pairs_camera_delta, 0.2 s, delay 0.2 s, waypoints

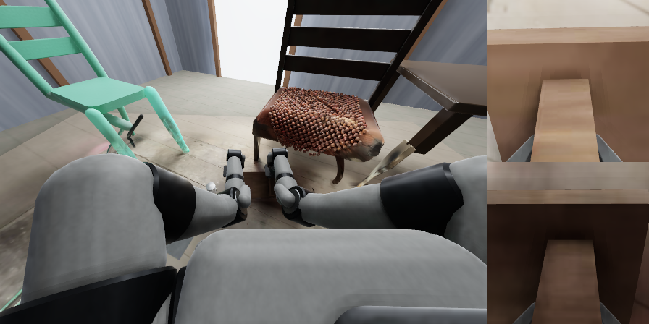R 164 83 837, -2 45 89, 100 1 2, 25. L -54 87 840, 0 44 90, 100 0 0, 25. Base. Camera 683, 0 -70 -72

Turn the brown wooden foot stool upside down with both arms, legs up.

R: position x=-1 y=+1 z=+25 rotation rx=+7.9 ry=-0.1 rz=-0.1 grip=-4 | L: position x=+0 y=+2 z=+24 rotation rx=+7.5 ry=+0.0 rz=+0.0 grip=-4 | base forward=+0 left=+0 turn_left=+0.0
